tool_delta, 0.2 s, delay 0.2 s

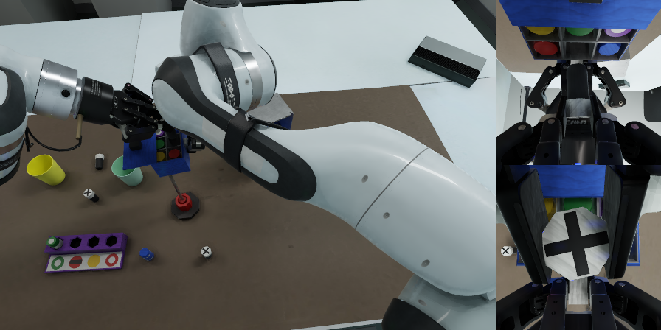R -137 542 377, -27 96 -6, -19 1 98, 19. L -171 448 371, 75 64 19, -24 0 97, 26. Camera 810, 0 86 51, 100 0 0

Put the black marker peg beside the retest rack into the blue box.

R500500500500500500481 L509500507500500500474
